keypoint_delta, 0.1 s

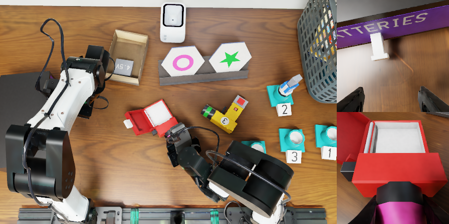R 28 886 227, -45 49 75, 86 -1 52, 37. L -262 791 291, -49 87 0, 9 6 99, 50. Camera 900, 2 94 33, 100 -2 0

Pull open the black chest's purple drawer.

R500500500532500519468500481 L489504493484494488503499496
